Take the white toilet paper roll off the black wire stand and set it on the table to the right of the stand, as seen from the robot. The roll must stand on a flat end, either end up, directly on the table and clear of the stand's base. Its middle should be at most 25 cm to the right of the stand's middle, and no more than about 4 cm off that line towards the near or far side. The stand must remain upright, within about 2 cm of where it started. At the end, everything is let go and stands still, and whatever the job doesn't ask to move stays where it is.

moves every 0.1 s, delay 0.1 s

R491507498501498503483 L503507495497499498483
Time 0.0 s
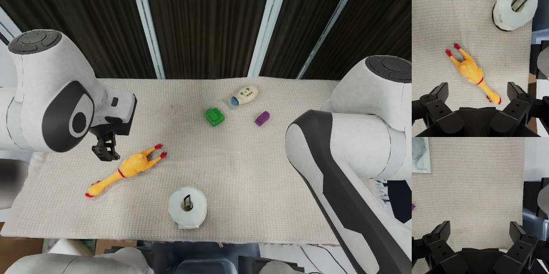C563 R567642299502600497493497400085e558555183 L443639309502600500494500400085e433556191

R481514497501495506483 L506515489494498496483
R469523494502492510483 L509524482491496493483
R461531492502490514500 L513533476488495490500
R463531491502491513500 L512533476487495490500
R463531490503490514500 L513534476486495490500
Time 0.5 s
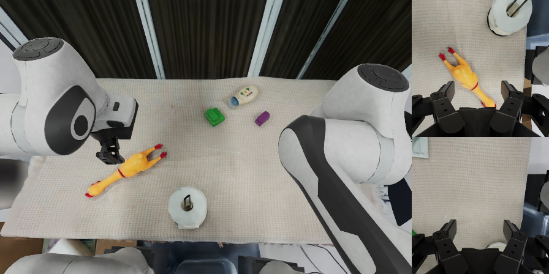C563 R560646298495600498499498400068e560555182 L444644305507600494496494400068e433555192

R462531490503490514500 L515534475486495490500
R461531489503490515500 L516533476486495489500
R460532489503490515500 L517534474486495489500
R459533489503489515500 L517534473485495489500
R461532490503490515500 L516533474486495489500
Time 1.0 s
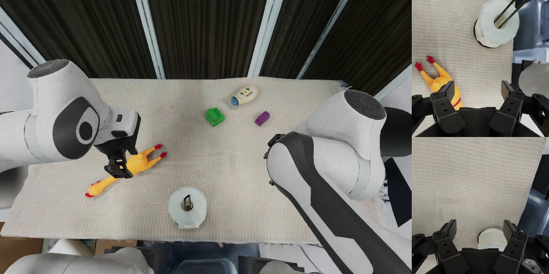C563 R546656295479598499511502401068e565555183 L448655298518597481502481402068e432554196

R460534490503490515500 L516534474485496489500
R460535491502489514500 L516534474485496488500
R462536491502490513500 L516533475486496488500
R462537491501489513500 L516534475486496488500
R462538492501489513500 L516535475487496488500
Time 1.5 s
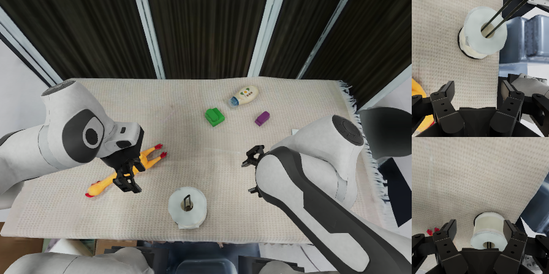C563 R531666292461592500522510403068e572554188 L453665289530590468506465407068e431551203

R464537492501490513500 L516534477488497488500
R467536493501491511500 L515533479489497489500
R472533494500492509500e493487553 L513530482490497490500
R477530495500493507500e488489548 L511527484491498491500
R482526496500494505500 L510523487493498492500
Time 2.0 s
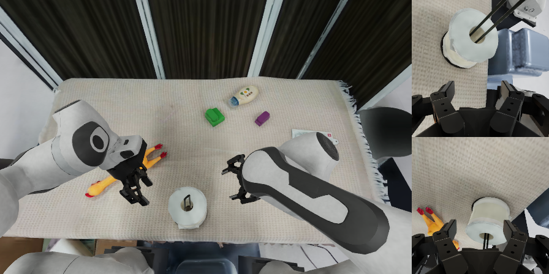C563 R517676288445584496532517407068e576550202 L457676280543580457506451413068e431549214

R488520500500496503500 L508518490495499494500
R489516502501496503500 L507515492496499495500
R490513503501497503500 L507513493496499495500
R491513503501497502500 L507512493497499495500
R492513503500498502500 L507512493497499495500
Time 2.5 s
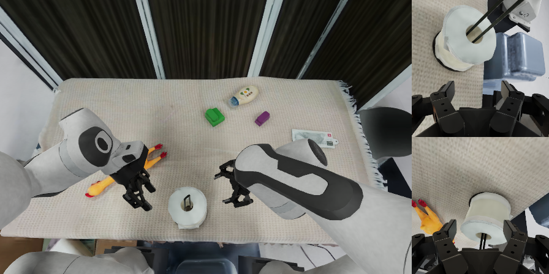C563 R512680287441581494535519408068e574549210 L459680278546576454505446416068e431548221

R493514503500498501500 L506513493497499495500
R493514502500498501500 L506513492497499495500
R494513502500498501500 L506512493498499496500
R496512503 L505510494498500496500
R498510503 L504508496499500497500
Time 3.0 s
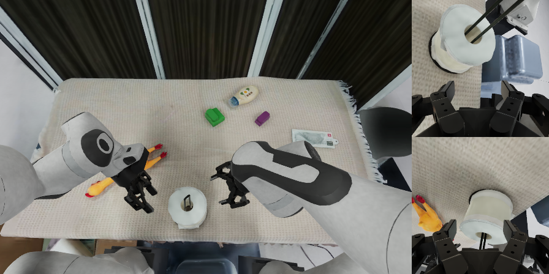C563 R510682287439579493536521409068e572548214 L460682276549573452505443418068e431548225

R499508504 L504507497500500497500
R499507503 L504506498
R499507503 L504505498500500497500
R499507502 L503505497
R500507502 L502504497
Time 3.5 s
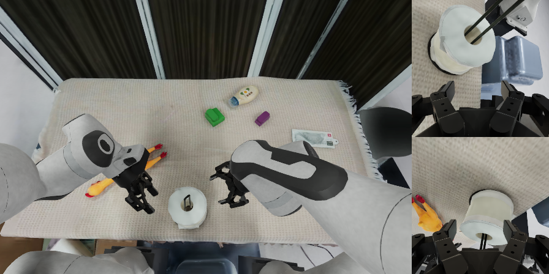C563 R509682287439579493537521409068e571548216 L460683276550572452504443418068e431547226

R501506502 L501503498
R501504502
R500502501
hold
hold
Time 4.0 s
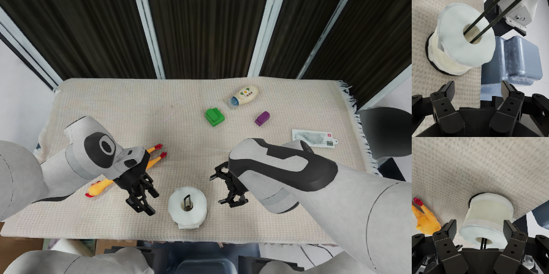C563 R509685288440579493537520409068e569548219 L461684275551571452503442418068e431547228

R500497499
R500497499
R500497499
R500497499
R500497499
R500497499
R500497499
R500497499
R500497499
R500498499
R500498499
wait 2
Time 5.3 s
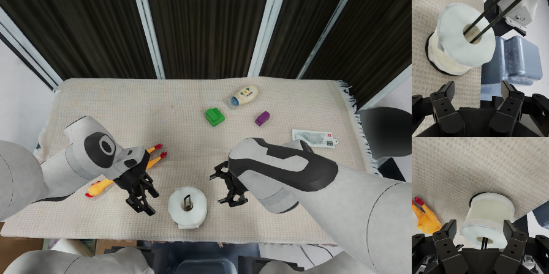C563 R509684288439579493537521410068e569548219 L461684275551571452503442418068e431547228

R501500498
R501501498
R501501498
R499510495 L502508499
R496519494 L504517497
R492532493 L508532497
R489546494 L510545494
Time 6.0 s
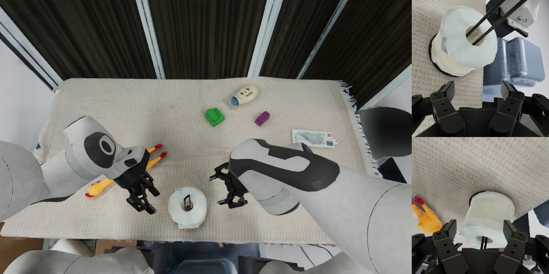C563 R508685286437577495535522409068e567548220 L462685277552572455505445417068e432548230

R492546497500497497500 L508545492497502501500
R489551498499497495500 L512548492495503502500
R483550501499497495500 L518548493495503502500
R474541501500497496500 L525539497496503502500
R467534498499497496500 L530531498496504502500
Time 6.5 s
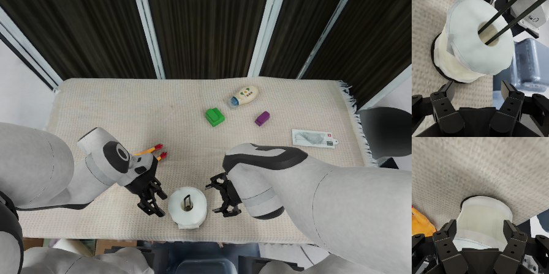C563 R504696282437577495534522409068e559548229 L467696276553572456505445417068e435549240

R467525499499497497500 L528521501497504501500
R469518501500497497500 L525515503497503501500
R477512502500497498500 L516511504
R480509501500497499500 L512508506
R479501497500497500500 L510501502
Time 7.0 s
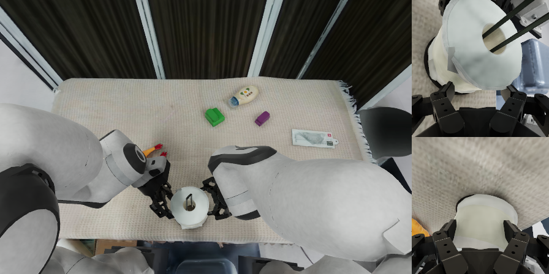C563 R499701281439579495535521409068e550550234 L474701274551572453503444418068e440550248

R479494492500497500500 L510494498
R479481490 L510482496
R478469489499497501500 L509469494
R478451488499497503500 L509452493
R477436488499497505500 L507438494
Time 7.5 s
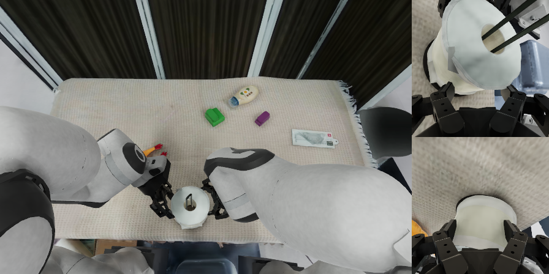C563 R499699281443582495536520409068e553549231 L474698274551572452503443418068e439550244

R477425489499497506500 L506429494
R477419488500498507500 L505426494
R478418488500498507500 L506426493
R479419487500497507500e552518417 L507428492
R479421486498496506500e538522420 L508430490
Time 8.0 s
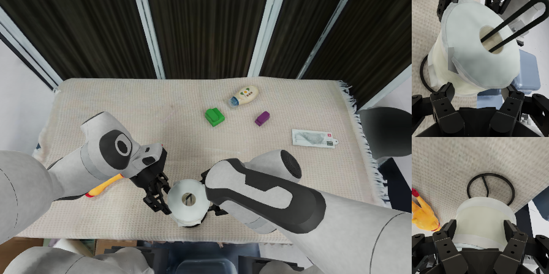C563 R499679282443582496535520409068e573549211 L474676275550572452503444417068e431548219

R480422487498496505500 L508432491
R481422488498497504500 L509432493
R481423489498497503500 L509433494
R481422490498496502500 L508433494
R481422490497496502500 L508434494
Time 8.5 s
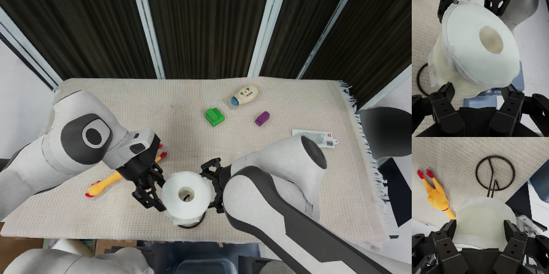C563 R498656280440580497534522409068e583557186 L474653274551572454503444417068e427553198

R481428491497496501500 L508440495
R481435491497496501500 L508446495
R481453491497496500500 L509464495497500501500
R481469491497496500500e495499499 L509480495497500501500
R482482491497497500500e494496503 L509493495496500501500
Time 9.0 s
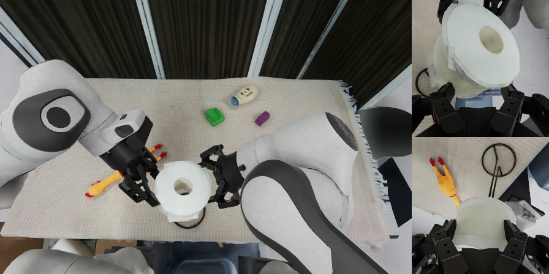C563 R498636280439579497535523409068e586563176 L474633274551573454503445416068e426557189

R482488491497497500500 L509498495496499501500
R482489491497497500500 L509499495496499501500e503498504
R482488491496497500500 L509499495496499501500
R482488491496497501500 L509499495496500501500
R482488492496497501500 L510499495496500501500
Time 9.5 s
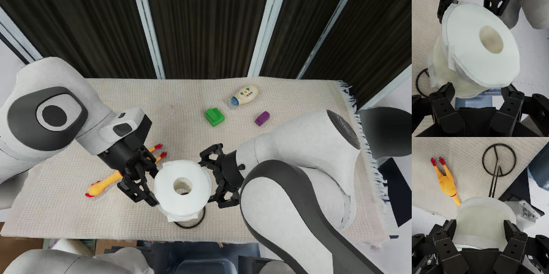C563 R498635280440580497535523409068e585564175 L474632274551573454503445416068e426558189

R483488492497497501500 L510499496496500501500
R483488492497497501500 L510499496496500501500
R490484493497497501500 L517495497496500501500
R497479493497497501500 L524490497496500501500
R512478494497498501500 L539489499496501501500
R525478496497499501500 L552488501496501501500
R522480496 L549491501496501501500
R526485497 L553496502496502501500
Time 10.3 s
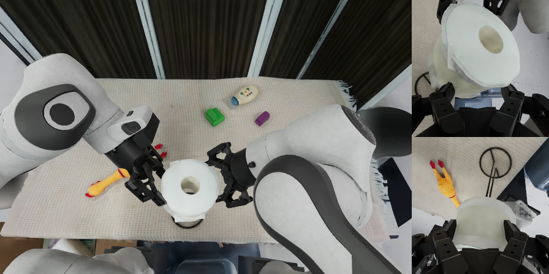C563 R504633280440580496534521409068e585566172 L480630274551573454502446416068e426557189

R529489498499499501500 L556500504495502501500
R529492499 L556503504494502501500
R533497500499500501500 L559508505494503501500
R535502500e489505489 L561512505494504501500
R531503499500500501500e489504491 L557513505494503501500
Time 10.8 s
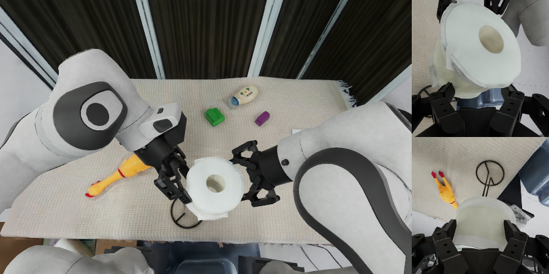C563 R520632281440580497532521408068e583570166 L495629275550574455500448415068e427555194

R529511498500501501500 L556520504493504501500
R528517498 L555526504493504502500
R523518498499500502500 L550527503493503502500
R520525497499501502500 L547534502494504501500
R517531498 L543540503494504501500
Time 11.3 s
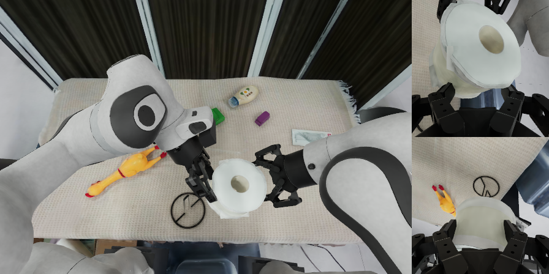C563 R532638281440580499529521407068e578571163 L507636277547574452498446416068e430551204

R512530499500501502500 L539540504495504500500
R509535500 L535545504495504500500
R507539500499500502500e493484516 L533549504495503500500
R505537500499500502500e494481520 L531547504496503500500
R504541500498500501500 L530551503496503499500
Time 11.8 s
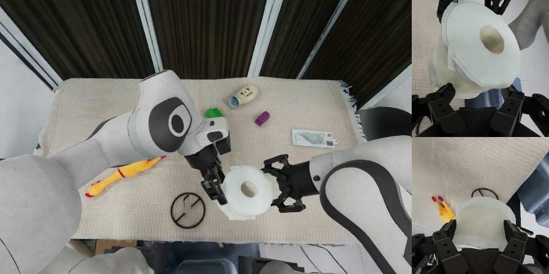C563 R539651281440580503525523406068e574570163 L514648277544574449495445416068e435548215

R502543499497500502500 L528553503496503499500
R499540499497499503500 L526550502496502499500
R498545497495500503500e389456573 L524552502496502500500
R497555493493501503500e382465587 L525556500496502500500
R495552490493500504500e402478584 L523552498496502500500
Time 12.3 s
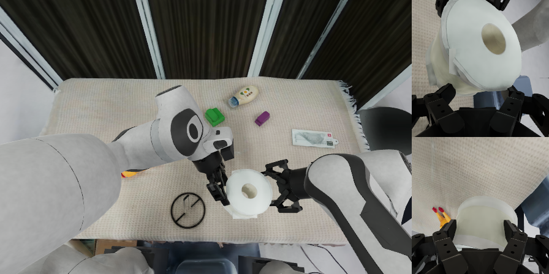C563 R543666283443581508523525406068e552561176 L518665279543573448492445417068e442548229

R492552490494500505500e427485585 L522553497496503500500
R490552491495500506500 L520554498496503499500
R488545493496499506500e490484568 L518548498497503499500
R486545494497498508500e525476567 L517550499497503499500
R484547495498498508500 L515552499497502499500
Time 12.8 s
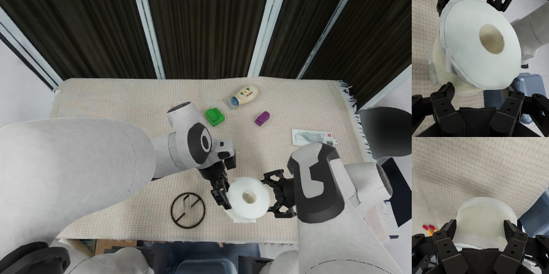C563 R546683282445583506521521404068e529556200 L520682279542573446491445417068e448550242

R483538496498498509500 L514541499497501499500
R482536495497498509500 L513539498496501499500
R482534496497497509500 L513537499497501499500
R482529500499497508500 L513533501
R481525502499497508500 L513530502
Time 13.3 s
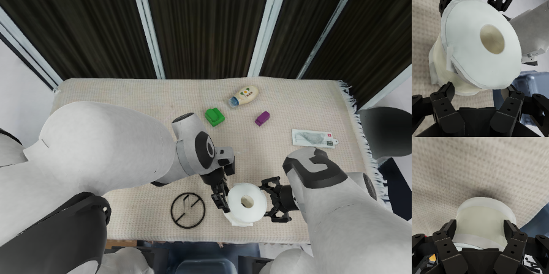C563 R547694280445583506520520404068e538551214 L520693278541573445490444418068e453553252

R479517505499497508500 L513524503
R479512508500497508500 L513519503
R486506509500496508500 L505513504
R494501510500496508500 L497508503
R504496511500496508517 L488502504499500499517
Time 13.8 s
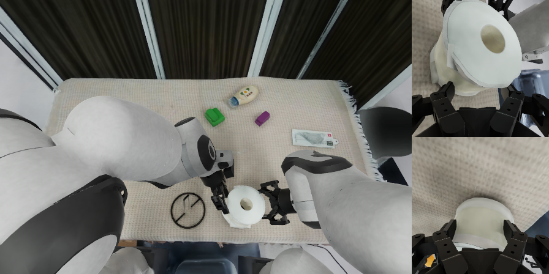C563 R547700279444583505519519404068e546549223 L520698278541573445489444418068e455555256

R512491512500496507517 L479498505498500499517
R513481514501497507517 L475488503498500499517
R513472514501498507505 L472477500
R509465513500497506500 L474469496
R507461510500497504500 L477464493499503501500
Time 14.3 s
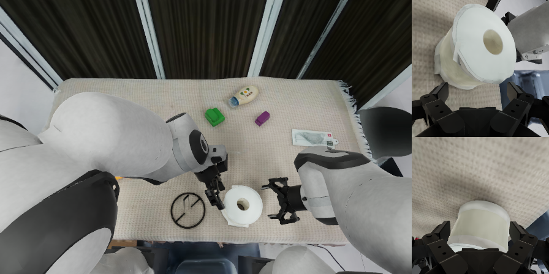C563 R554695281441580505520521404085e546549222 L515694282544571446490443418085e452554254

R503464508500498503500 L481469490499503502500
R500470505 L483477489498502503500
R499479502499497501500 L486488488498502504500
R497487500498497501500 L487497489497502505500
R496492499498497502500 L487502490497502505500
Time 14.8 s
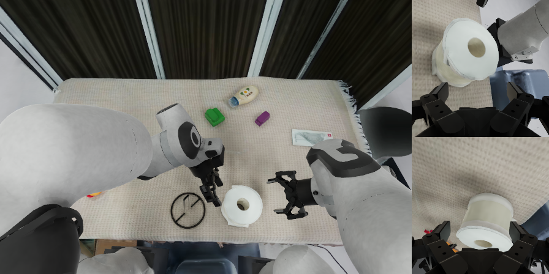C563 R556687284441581507520522404085e539550216 L513684282545572447488446417085e448550246

R495495499498498503500 L488504491497502504500
R495496498498497503500 L489504491497502504500
R495496498498497503500 L489503491497501504500
R496496499498498503500 L491502493497501504500
R497496502 L494501496498500502500
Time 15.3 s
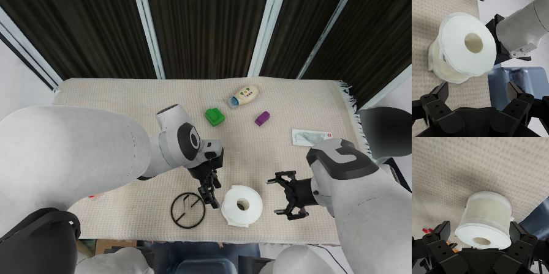C563 R555686282440580504521521405085e538551215 L511685280542572445489444418085e447550245

R499497504 L497500498
R500498504
R500499503
hold
hold
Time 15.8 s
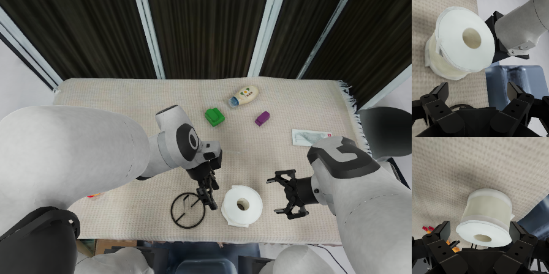C563 R554685283439579504521521405085e538550215 L510685280542572444489443419085e447550245

hold
hold
hold
hold
hold
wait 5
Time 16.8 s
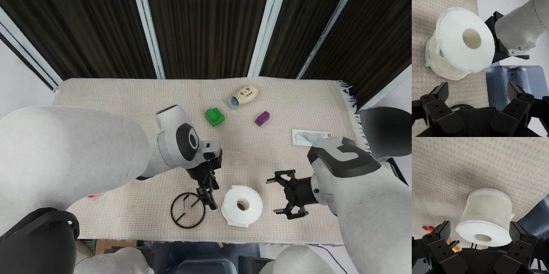C563 R554685283438579504521521404085e539550216 L510685280542572444489443419085e447550245

hold
hold
hold
hold
hold
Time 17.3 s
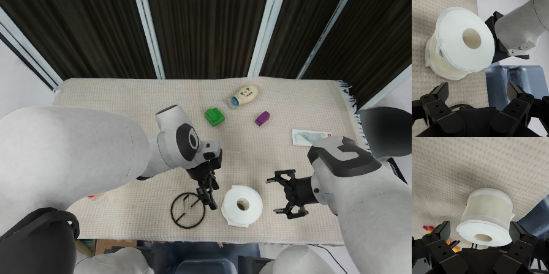C563 R554685283438579504521521404085e539550216 L510685280542572444489443419085e447550245

done
